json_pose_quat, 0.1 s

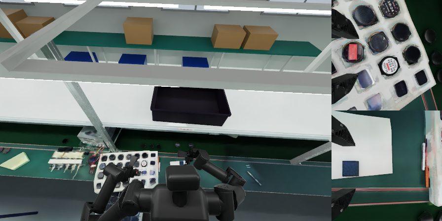R 354 -78 49, -2 35 -94, 100 6 0, 84. L 240 320 86, 33 -12 -93, -34 -94 0, 74. Camera -75 75 1310, 63 1 -78, 5 -100 2
{"right": {"position": [0.354, -0.078, 0.049], "rotation": [0.130, -0.673, -0.718, -0.122], "gripper": 0.084}, "left": {"position": [0.240, 0.320, 0.086], "rotation": [0.032, 0.969, -0.168, 0.178], "gripper": 0.074}}

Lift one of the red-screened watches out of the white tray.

{"right": {"position": [0.355, -0.075, 0.048], "rotation": [0.127, -0.670, -0.721, -0.120]}, "left": {"position": [0.240, 0.322, 0.084], "rotation": [0.028, 0.970, -0.169, 0.171], "gripper": 0.073}}
